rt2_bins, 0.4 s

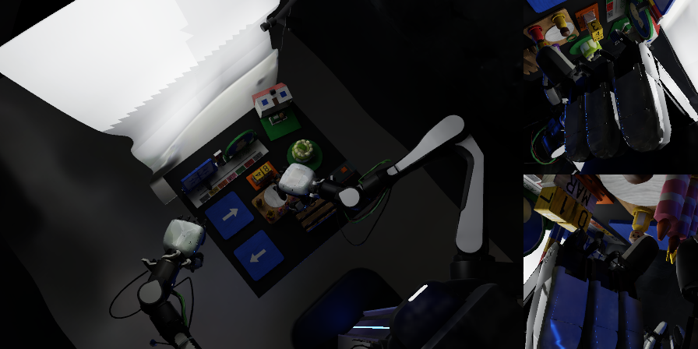R 386 -9 71, -3 73 -69, -100 -4 0, 15, tips 41 92 66, 43 51 71, 23 74 5, 38 72 -9, 49 71 -26. L 440 271 160, -48 -39 -78, 63 -78 1, 18, tips 34 -95 73, 35 -49 74, 17 -76 7, 31 -76 -4, 42 -79 -24. Camera 215 248 1392, 21 -19 -96, -68 -74 0

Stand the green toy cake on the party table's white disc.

0 154 102 147 116 121 170 39 127 145 131 127 111 132 128 128 128 128 128 128 128 128 128 128 128 128 128 128 128 197 128 128 128 128 128 128 128 128 128 128 128 128 128 128 128
